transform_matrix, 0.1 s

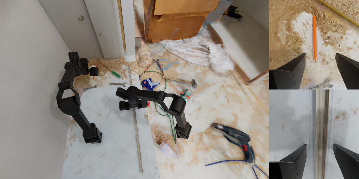R 187 24 107, -2 -2 -100, 5 -100 2, 42. L 467 344 192, 48 -10 -87, -16 -99 3, 46. Camera -97 18 951, 46 -1 -89, -6 -100 -2
right matrix: 0.998 0.053 -0.019 0.187 0.053 -0.998 -0.019 0.024 -0.020 0.018 -1.000 0.107; gripper: 0.042
left matrix: 0.860 -0.161 0.483 0.467 -0.128 -0.987 -0.101 0.344 0.493 0.025 -0.870 0.192; gripper: 0.046

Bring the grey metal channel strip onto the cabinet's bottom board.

right matrix: 0.998 0.053 -0.019 0.187 0.052 -0.998 -0.019 0.021 -0.020 0.017 -1.000 0.134; gripper: 0.057
left matrix: 0.861 -0.160 0.483 0.467 -0.127 -0.987 -0.101 0.344 0.493 0.026 -0.870 0.192; gripper: 0.047
